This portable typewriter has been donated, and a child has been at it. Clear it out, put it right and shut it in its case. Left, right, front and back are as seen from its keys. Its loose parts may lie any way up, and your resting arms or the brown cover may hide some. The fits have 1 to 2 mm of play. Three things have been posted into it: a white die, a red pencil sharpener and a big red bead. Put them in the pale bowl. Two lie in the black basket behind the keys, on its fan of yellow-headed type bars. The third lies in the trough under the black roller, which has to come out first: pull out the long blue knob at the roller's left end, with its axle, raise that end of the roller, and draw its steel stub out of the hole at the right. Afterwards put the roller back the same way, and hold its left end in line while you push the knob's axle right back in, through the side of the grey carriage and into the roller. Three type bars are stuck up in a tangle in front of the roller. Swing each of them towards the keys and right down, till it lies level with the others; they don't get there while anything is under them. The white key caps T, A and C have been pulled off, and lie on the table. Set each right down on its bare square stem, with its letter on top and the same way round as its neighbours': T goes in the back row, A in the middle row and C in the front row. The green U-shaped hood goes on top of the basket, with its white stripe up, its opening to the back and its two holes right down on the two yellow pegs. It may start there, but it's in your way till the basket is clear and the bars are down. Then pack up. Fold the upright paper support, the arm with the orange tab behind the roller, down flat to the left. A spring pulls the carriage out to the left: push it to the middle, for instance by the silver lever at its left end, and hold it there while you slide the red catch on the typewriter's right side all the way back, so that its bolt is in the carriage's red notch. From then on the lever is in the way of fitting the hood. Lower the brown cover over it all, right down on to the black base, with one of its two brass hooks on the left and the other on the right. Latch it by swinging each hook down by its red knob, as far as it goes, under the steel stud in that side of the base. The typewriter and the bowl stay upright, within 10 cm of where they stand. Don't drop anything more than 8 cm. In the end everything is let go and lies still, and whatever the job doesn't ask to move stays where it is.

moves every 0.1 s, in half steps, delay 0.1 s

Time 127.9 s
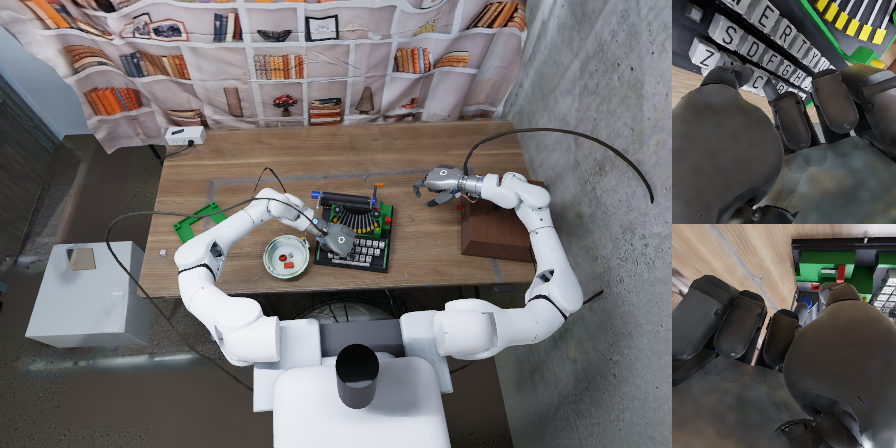C561 R565780429476597504556517419020e625733331 L499815398509595531599494488016e409733352

L498502498500500502505
hold
hold
hold
L498488500
L498476498
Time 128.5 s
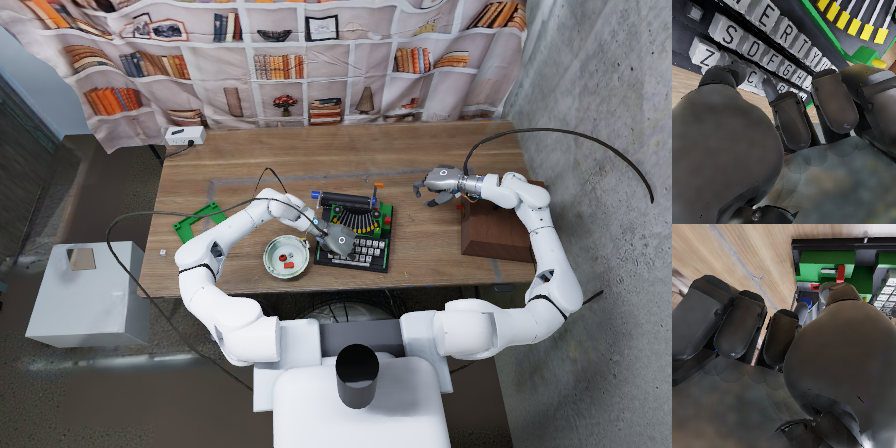C561 R565780429476597504556517419020e625733331 L499815397508595530599495488020e408733352

L491470489
L481472481
L479482479500500500505
L487488483500500500505
L491492487
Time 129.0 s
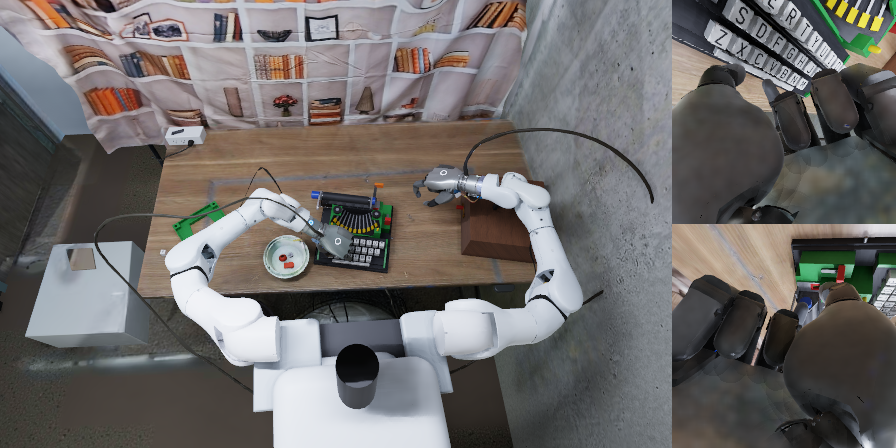C561 R565780429476597504556517419020e625733331 L496809393508595530599495488023e404731349

L493494487
L493494487
L493494489
L493494491
L496496496
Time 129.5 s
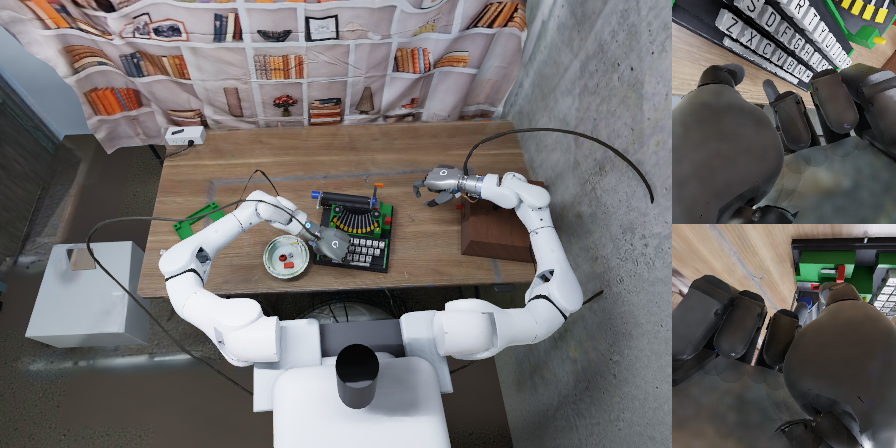C561 R565780429476597504556517419020e625733331 L494808390508595530599495488024e401730347

hold
hold
hold
L470500502500486500500
L440502504498474500500
L435506506498476500500
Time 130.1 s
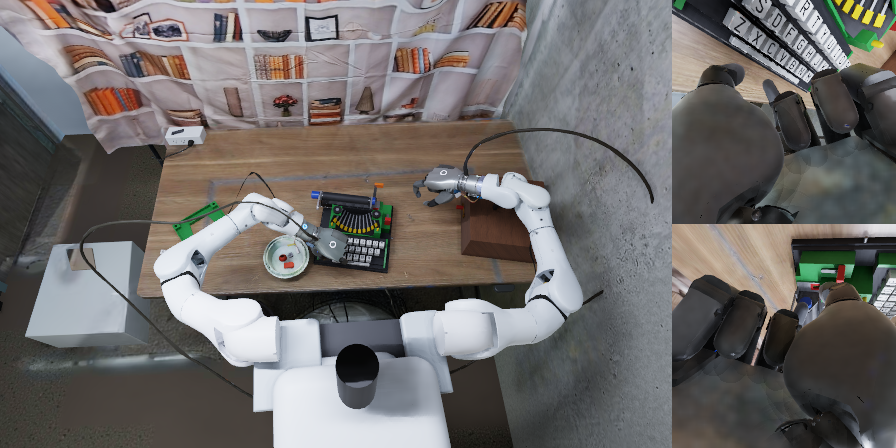C561 R565780429476597504556517419020e625733331 L488808390506595530600495497024e397729342

L439504506498476500500
L435502506498472500500
L437504506500476502500
L440504504500476502500
L436502504498472500500
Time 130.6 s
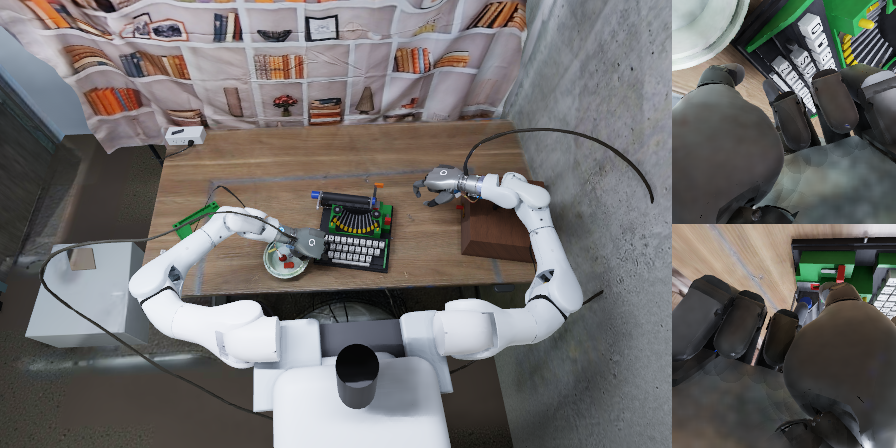C561 R565780429476597504556517419020e625733331 L473808391499596529598495518024e388724330

L437504506498474500500
L438504504498476502500
L434502503498472500500
L438504504500476502500
L438506504498476502500
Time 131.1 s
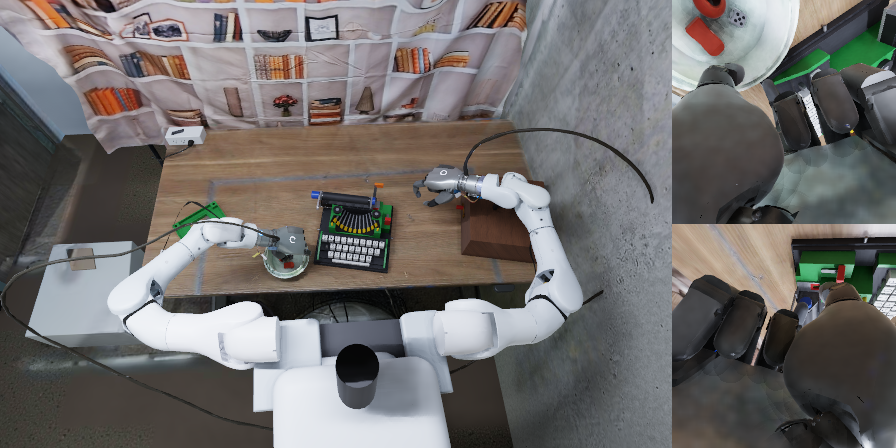C561 R565780429476597504556517419020e625733331 L456809393492596527591496541024e382718318

L436502504498472500500
L437504506500476502500
L440506502498476500500
L436506502496472498500
L436506504498474502500
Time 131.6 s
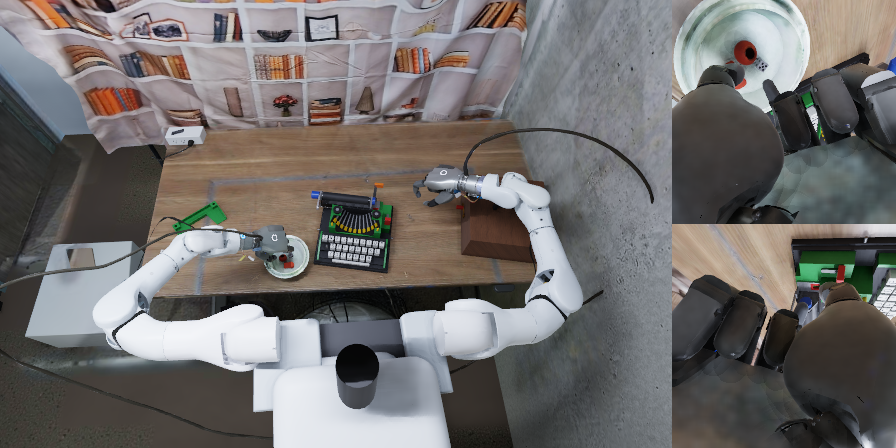C561 R565780429476597504556517419020e625733331 L442809394488597523580496560024e380714309

L432504503500472502500e502516448
L421504505498468500500
L427502505498470500500
L425504505498472502505
L427504505498470500505
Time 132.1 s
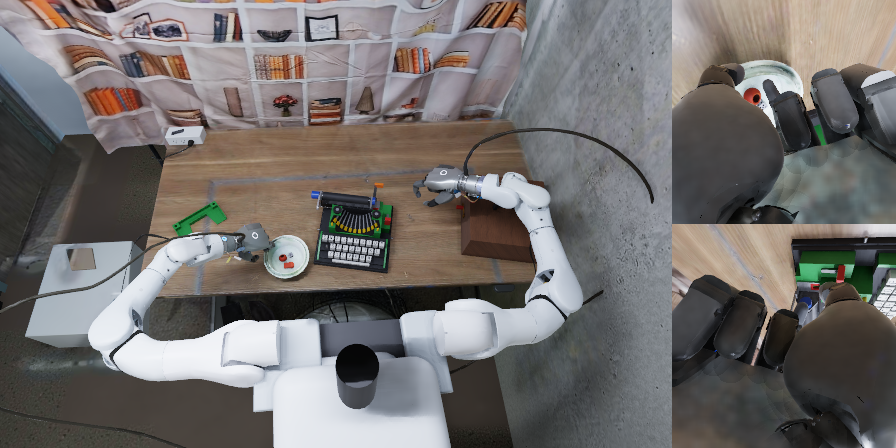C561 R565780429476597504556517419020e625733331 L427809395483597518564497577026e380716299

L436504504500474500500e503524460
L436504502500476500500e505546454
L431500505498470498500
L437498510500474500500
L439500508500474498500e512546467
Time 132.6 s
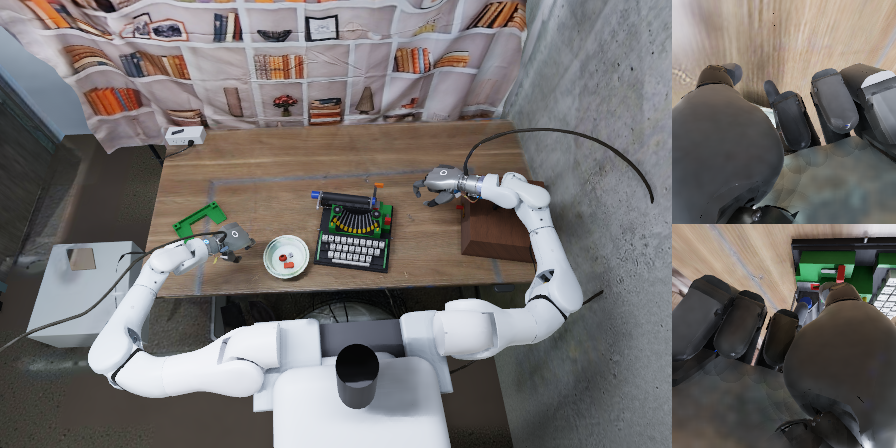C561 R565780429476597504556517419020e625733331 L411810396480597512544498590027e381722290

L431502505500470498500e514554465
L441498510500474498500
L439494514502476498500
L429500509500472498500e509526483
L436504504498474500500e511528485
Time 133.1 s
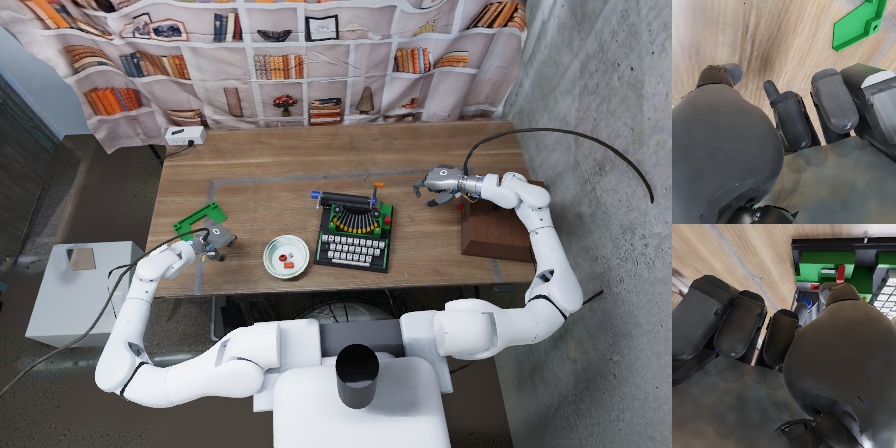C561 R565780429476597504556517419020e625733331 L395811397479598506523499597027e383729285

L439498508500474498500
L433496511502470498500
L437500508500474498500
L440502504500476498500
L429500507500472498500
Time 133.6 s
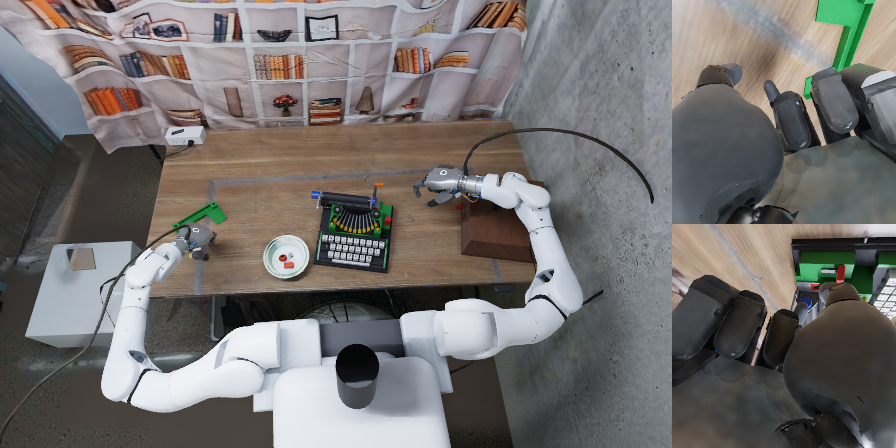C561 R565780429476597504556517419020e625733331 L381811398480598501501499600027e385733282

L435500506500474498500
L437500508500474498500
L431502507500470498500
L437502506500474500500
L440504504500476498500
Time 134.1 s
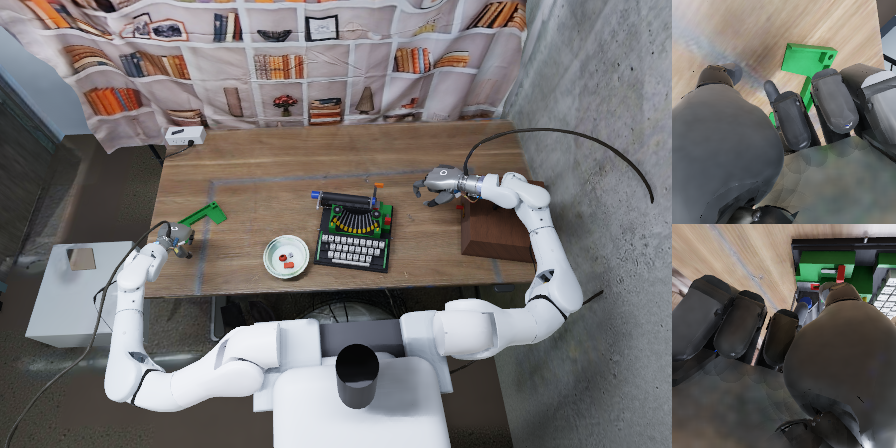C561 R565780429476597504556517419020e625733331 L364812400481598496477499597027e386735283

L439502506500474498500
L440504504500474498500
L470502504500486498500
L474504502500488500500
L472502504500488500500
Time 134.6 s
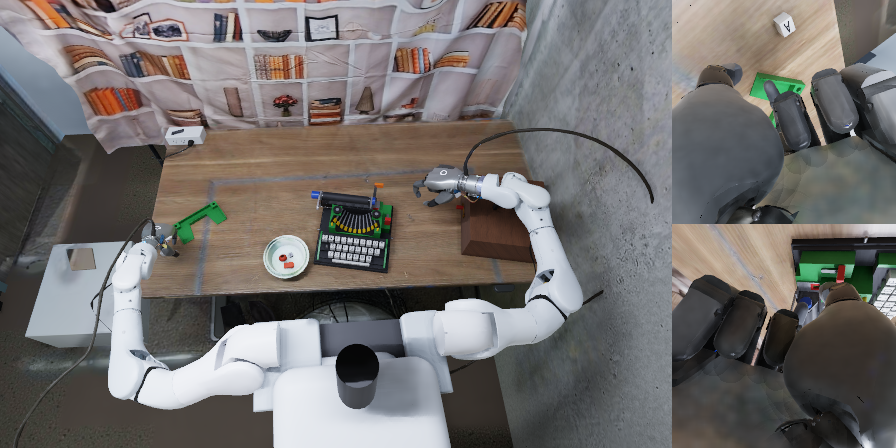C561 R565780429476597504556517419020e625733331 L353812401483598494461499592027e386737285

L470504502500488498500
L476502502500490498500
L480502501500492500500
L484502501500492500500
L484504501500492498500
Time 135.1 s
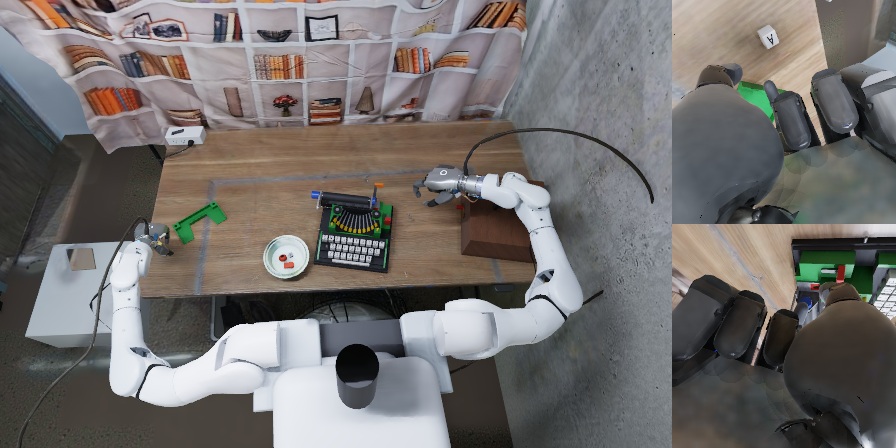C561 R565780429476597504556517419020e625733331 L347812401484598492454499589027e387738286

L486504501500494498500
L484504501500494500500
L490502499
L496502498
hold
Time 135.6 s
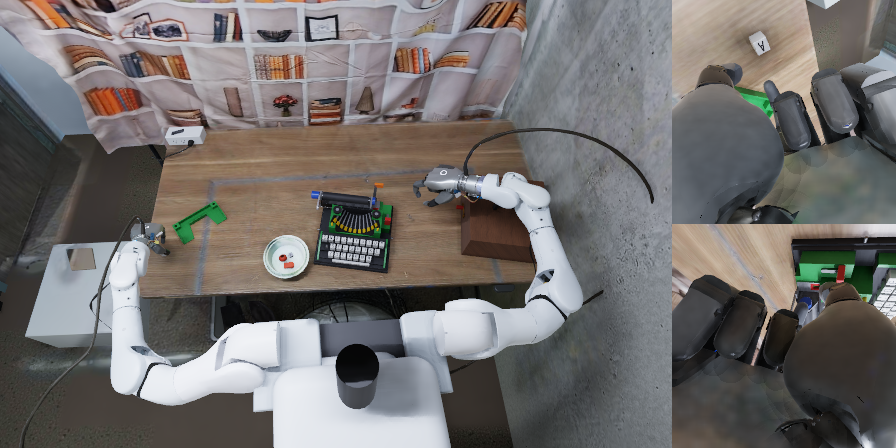C561 R565780429476597504556517419020e625733331 L345812401485598492451499587027e386737288

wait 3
L492510501498512504500
L486516503495526508500
L482520501493532510500
L482520501495532510500
L484520501495532510500
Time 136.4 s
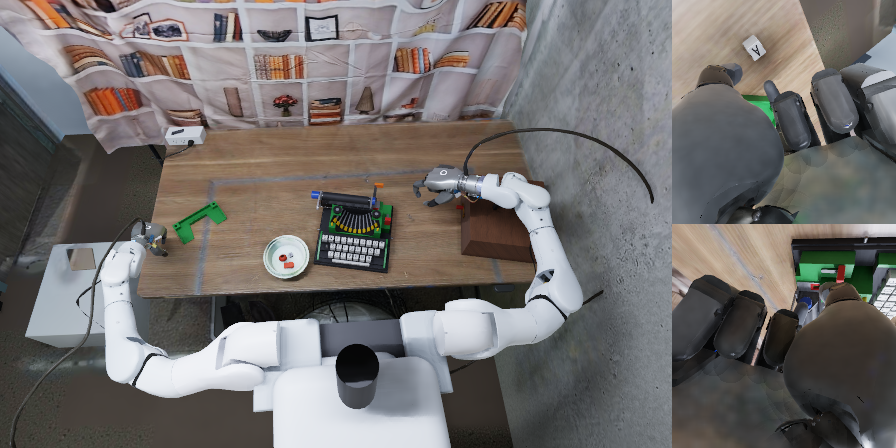C561 R565780429476597504556517419020e625733331 L342815402477597494470499596027e385734295

L484518501495532510500
L484516501497532510500
L484518503499530510500
L488522503500520506500
L494522504498512502500
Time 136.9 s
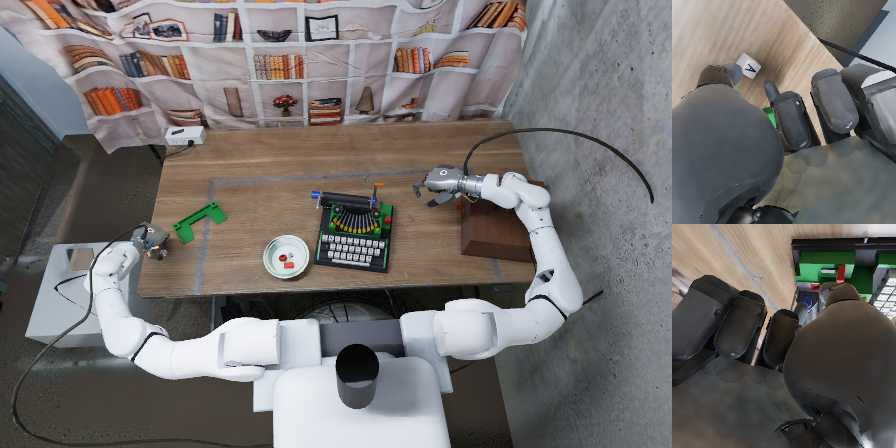C561 R565780429476597504556517419020e625733331 L339820402467594499497500600027e384732306

L498520504500508502500
L500514506
L500512502
L500514500
L500516500
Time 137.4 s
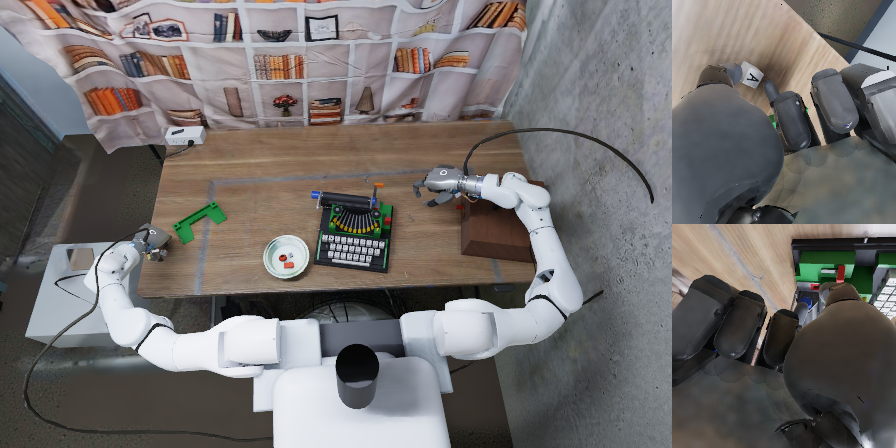C561 R565780429476597504556517419020e625733331 L338825402466594500501500600027e385733311

L500516500
L500510500
L500506500
L500502502500500500480
L500502500500500500480
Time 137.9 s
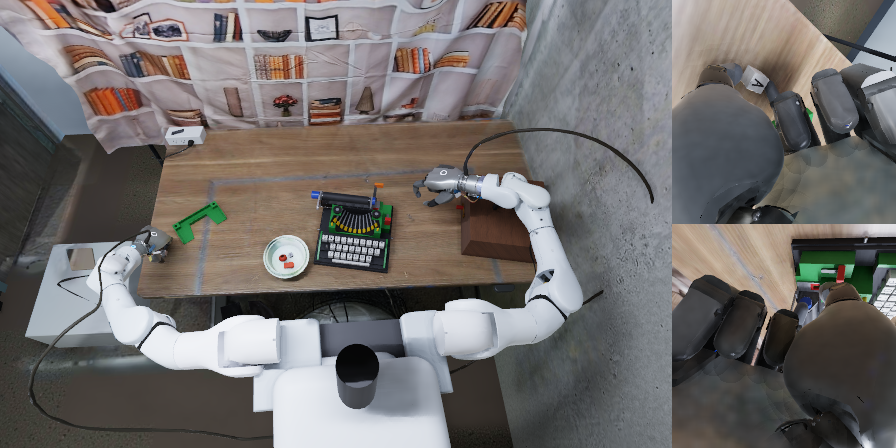C561 R565780429476597504556517419020e625733331 L338827402466594500501500600017e386734312

L500500500500500500495
hold
hold
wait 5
L510474505500498500500
L517448509500496500500
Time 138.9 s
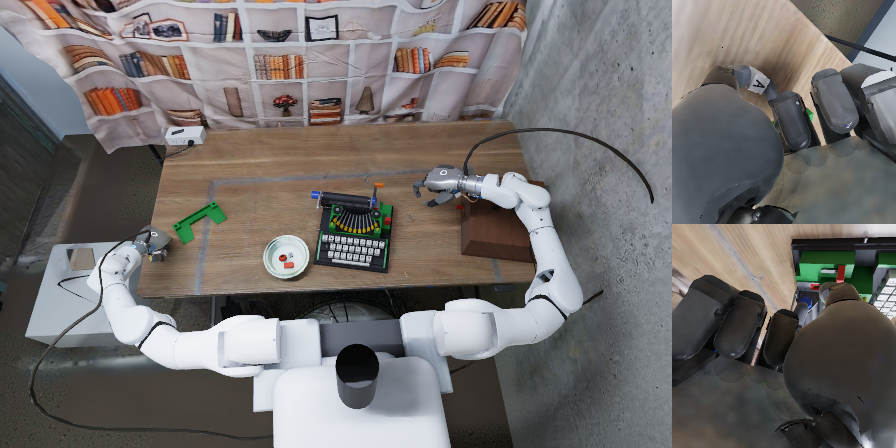C561 R565780429476597504556517419020e625733331 L339826402467594499499500600014e386734310

L537452521500490502500
L554472526500484502500
L574488525500486500500
L549492515500492500500
L549490519502490500500
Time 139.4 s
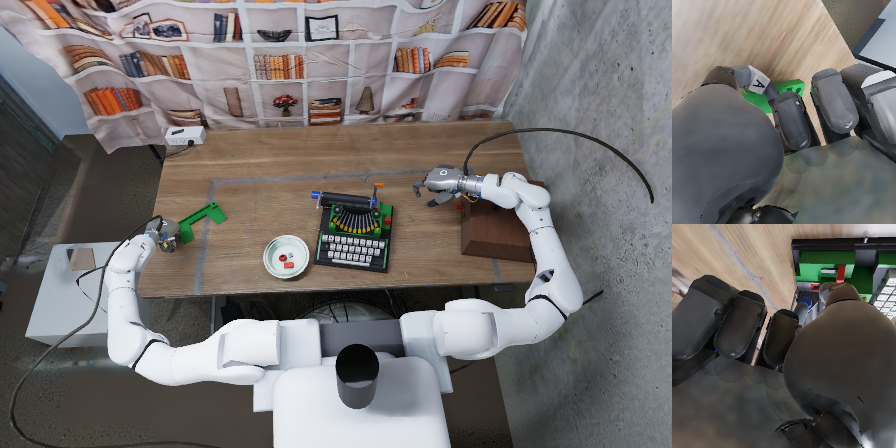C561 R565780429476597504556517419020e625733331 L351819408466594495489501599014e385734300

L554488528502482500500
L574486533502484498500
L553488524502490500500
L550490526502488500500
L558494530500482500500
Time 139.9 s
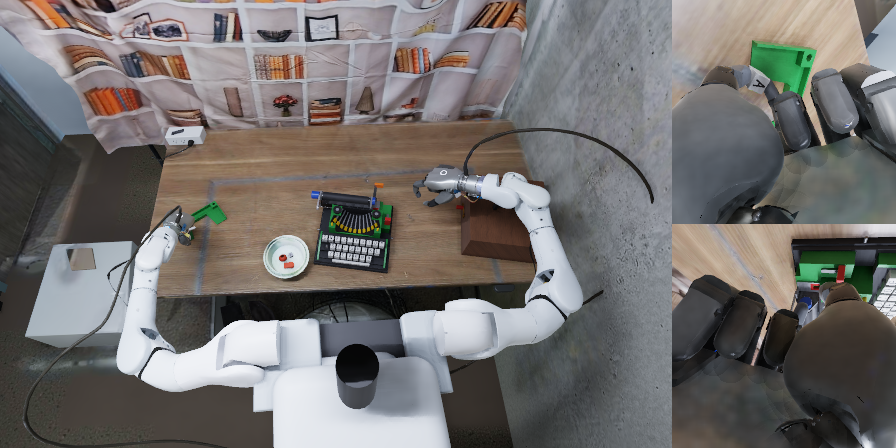C561 R565780429476597504556517419020e625733331 L362817413466594490474501597014e387740297

L576494537502482498500
L556494528502490498500
L554494528502490498500
L558496530502484500500
L578496537502482498500
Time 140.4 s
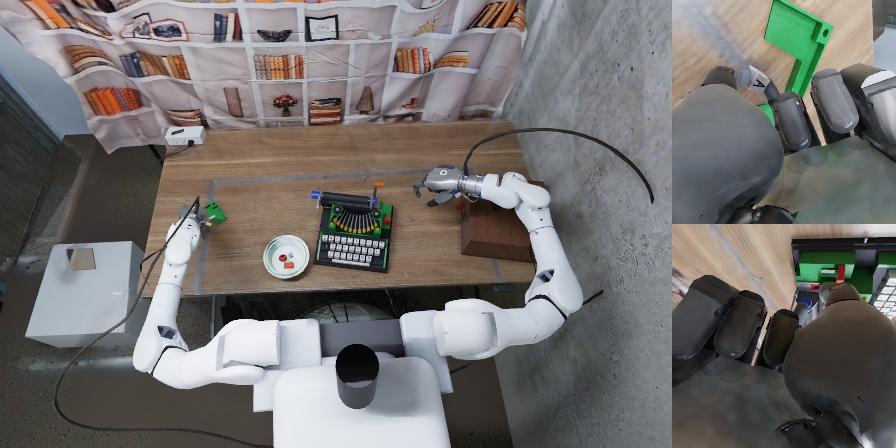C561 R565780429476597504556517419020e625733331 L376816420468594486460500592014e393748301

L558498526500488498500
L556496530502490498500
L558500532502484500500
L578502535502482498500
L558500526500488498500
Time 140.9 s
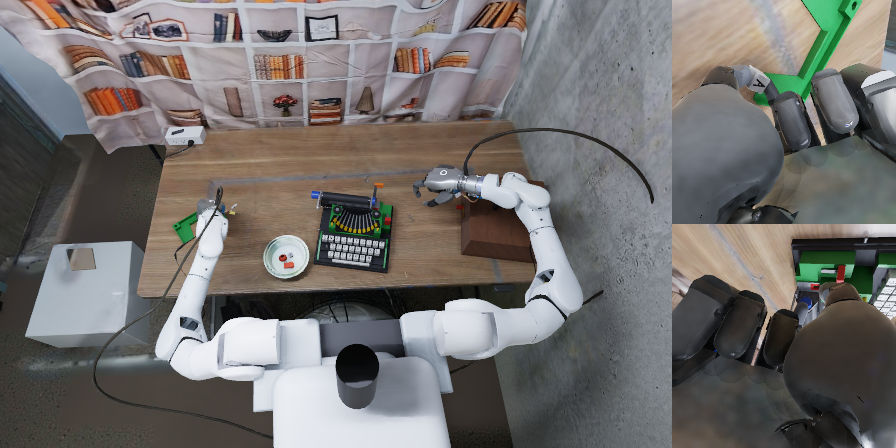C561 R565780429476597504556517419020e625733331 L391817426471594481447500585014e401757309

L556502528500490498500
L556506532502484500500
L574514535502482498500
L554510524500488498500
L553510524500490498500
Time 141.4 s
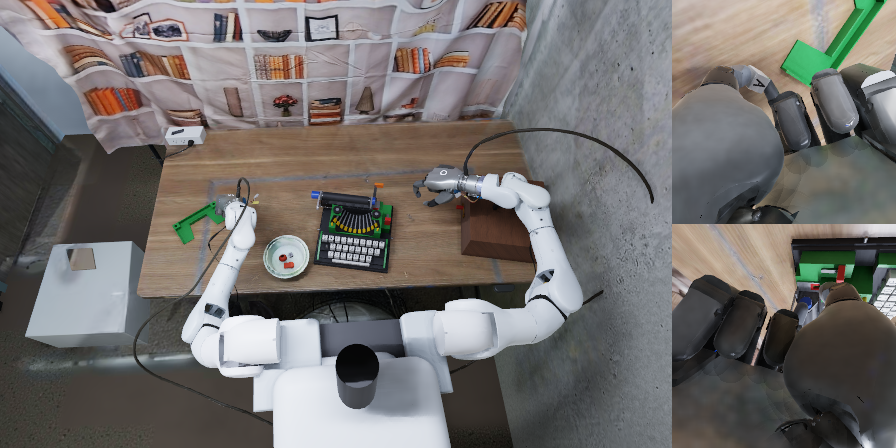C561 R565780429476597504556517419020e625733331 L405819432474594478437500578014e413763320

L552514528500484500500
L568518531500484498500
L545528521500490500500
L517536509
L500530500
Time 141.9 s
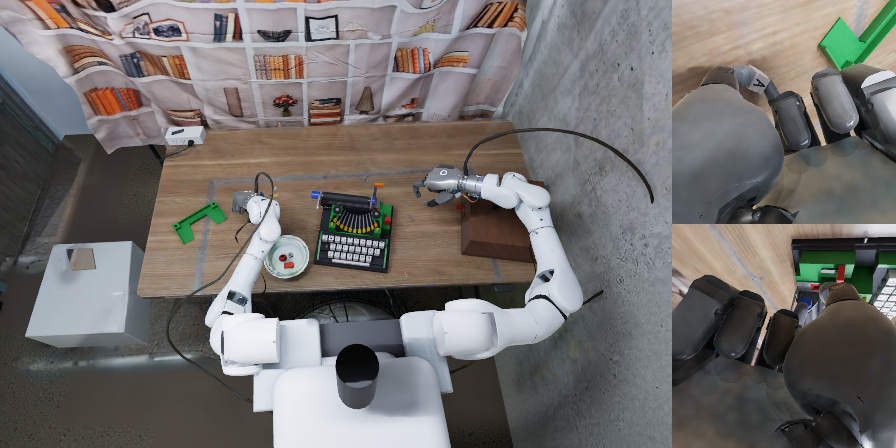C561 R565780429476597504556517419020e625733331 L415825437475594476430500571014e423765328

L498514498
L500504500500500498517e494496504
L500502500500500498517
L496498502500500502509
L500496502
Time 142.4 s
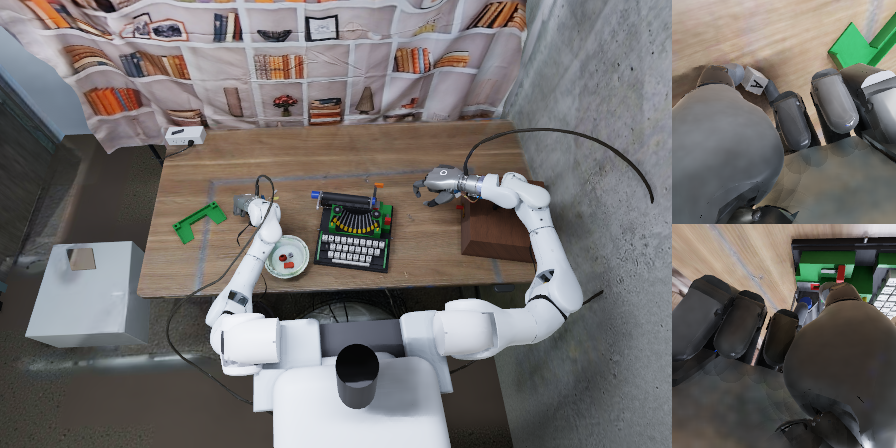C561 R565780429476597504556517419020e625733331 L415827437476594476430500571025e423765328

hold
hold
hold
L500476500500504500500
L500452498500508500500
L498456498502520500500
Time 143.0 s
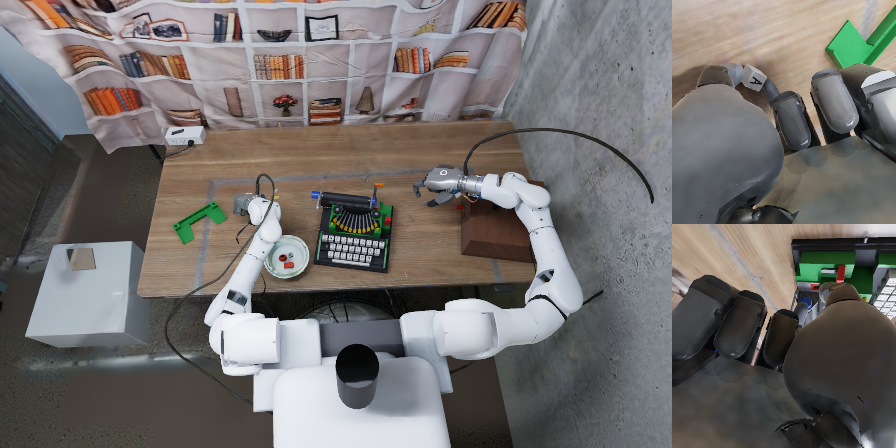C561 R565780429476597504556517419020e625733331 L416822437475594476432501573025e420764327

L496472494502530500500
L493488487500536502500
L493490487500538502500
L493492487500538502500
L491492487500536502500
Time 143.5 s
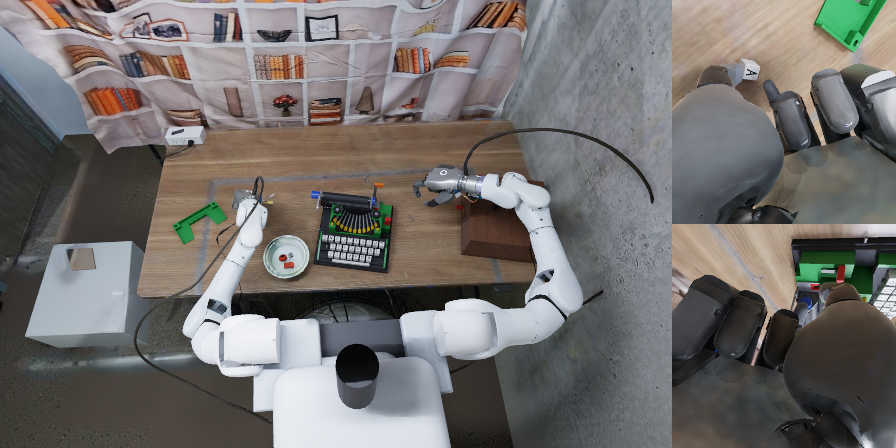C561 R565780429476597504556517419020e625733331 L416819435470594485458501591025e409760319

L491492487500538502500
L493492489502538502500
L491492489502538502500
L493494489500538502500
L489496489500536502500
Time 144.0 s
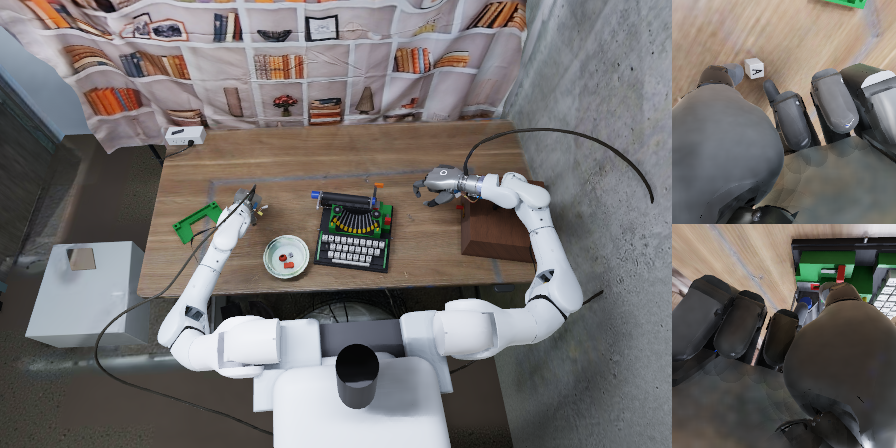C561 R565780429476597504556517419020e625733331 L417817433467594497492500600025e398752314

L489496491500536502500
L489494491500538502500
L488494493500538502500
L491496491498538502500
L493496489498538502500
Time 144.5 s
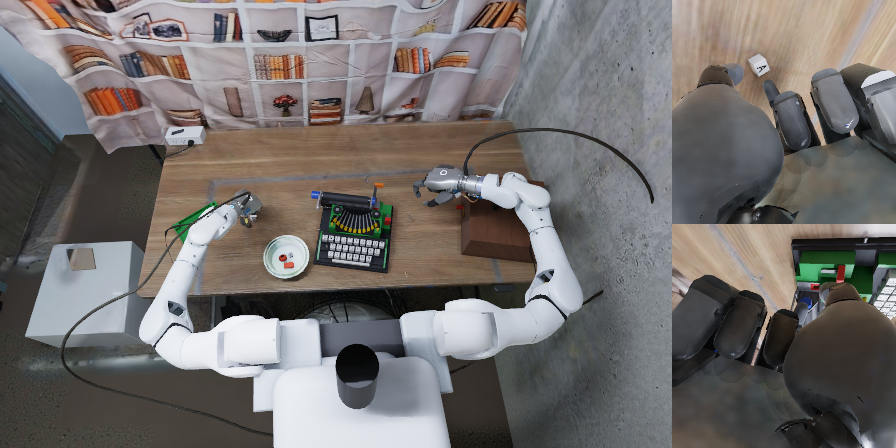C561 R565780429476597504556517419020e625733331 L416816431468594509527500596025e392743315

L491494491500538502500
L490494493500536500500
L493494491500536500500
L493492491500538502500
L495492492498538502500
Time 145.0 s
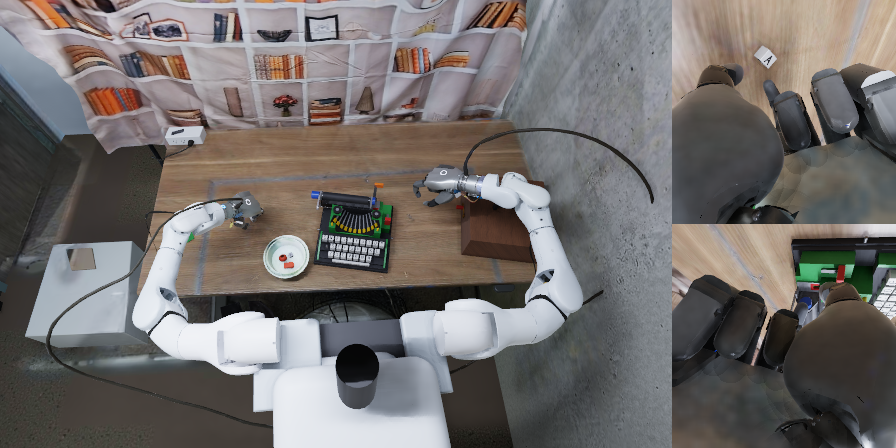C561 R565780429476597504556517419020e625733331 L416815428472594520559500581025e390737322

L496492494498536500500
L500494500500520498500
hold
hold
hold
